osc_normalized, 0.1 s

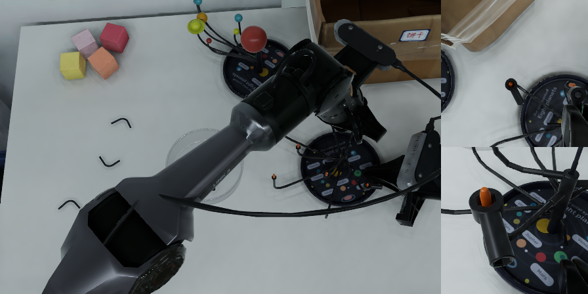R 355 -159 16, 31 79 -52, 93 -36 0, 0. L 408 -112 125, 27 -25 -93, -68 -73 -1, 5. Camera 20 -23 884, 40 11 -91, 2 -99 -11

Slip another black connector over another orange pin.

[0.004, 0.001, 0.000, 0.000, 0.000, 0.000, 1.00, 0.000, -0.002, -0.008, 0.005, 0.007, -0.002, 1.00]
